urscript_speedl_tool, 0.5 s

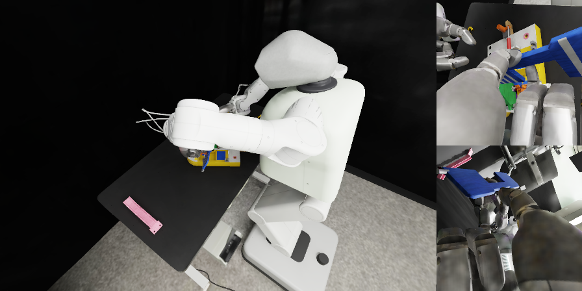R -1 697 740, -27 55 -79, 95 27 -13, 26, tips -45 -79 197, -44 -114 198, -24 -79 96, -4 -83 91, 16 -88 80. L -49 711 632, 86 48 15, -46 87 -15, 15, tips -41 82 194, -42 105 194, -25 76 100, -5 79 94, 14 83 85. Camera 935, 0 74 67, 100 0 0

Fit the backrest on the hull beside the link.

speedl(in_tool([0.002, -0.031, -0.009, 0.03, 0.09, -0.14]), a=5) # right
rq_move(186) # right
set_thumb([0.000, 0.000, 0.000]) # right
set_index([0.000, 0.000, 0.000]) # right
set_middle([0.000, 0.000, 0.000]) # right
set_ring([0.000, 0.000, 0.000]) # right
set_little([0.000, 0.000, 0.000]) # right
speedl(in_tool([-0.055, -0.013, -0.022, -0.06, -0.13, -0.03]), a=5) # left
rq_move(255) # left
set_thumb([0.000, 0.000, 0.000]) # left
set_index([0.000, 0.000, 0.000]) # left
set_middle([0.000, 0.000, 0.000]) # left
set_ring([0.000, 0.000, 0.000]) # left
set_little([0.000, 0.000, 0.000]) # left
